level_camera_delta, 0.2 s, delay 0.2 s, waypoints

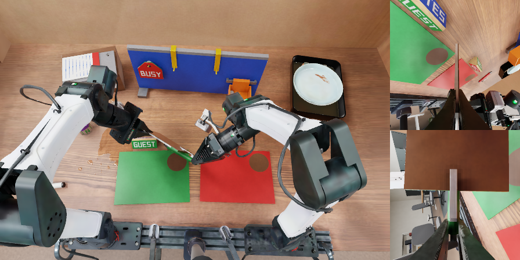R 12 660 239, -81 42 -41, 32 90 30, 12. L -131 642 318, 57 82 6, 50 -41 77, 5. Camera 799, 1 89 45, 100 -1 0

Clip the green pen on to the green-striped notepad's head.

R484498508498502501488 L502498500499501499495
